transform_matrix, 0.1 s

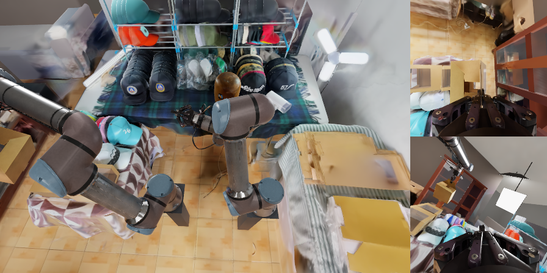R 383 232 253, 34 94 4, 80 -31 51, 1. L 99 999 398, -2 35 -94, 4 94 34, 3. Camera -280 6 1073, 53 5 -85, 5 -100 -3
right matrix: -0.491 0.804 0.336 0.383 0.140 -0.308 0.941 0.232 0.860 0.509 0.038 0.253; gripper: 0.001
left matrix: -0.999 0.040 -0.021 0.099 0.030 0.938 0.346 0.999 0.033 0.345 -0.938 0.398; gripper: 0.003

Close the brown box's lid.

right matrix: -0.491 0.804 0.336 0.383 0.141 -0.308 0.941 0.232 0.860 0.509 0.038 0.253; gripper: 0.000
left matrix: -0.999 0.039 -0.022 0.099 0.029 0.938 0.345 1.000 0.034 0.344 -0.938 0.396; gripper: 0.000
